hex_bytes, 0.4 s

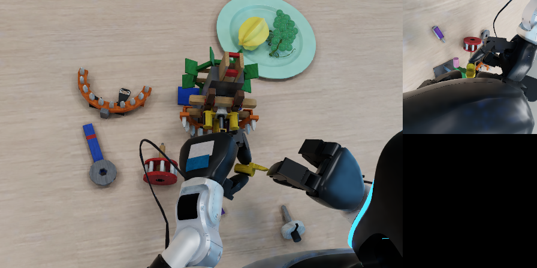R 225 558 205, -73 64 23, -67 -74 -4, 21, tips -33 71 132, -34 97 125, -59 42 53. L 182 591 218, 79 61 2, 13 -21 97, 14, tips 24 73 117, 24 95 119, 54 44 49. Camera 728, 17 89 42, 98 -19 0

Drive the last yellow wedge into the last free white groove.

800800800800800800B628008008008008008008008008007C17EA8218B872498DFFF800800800800800800800800800
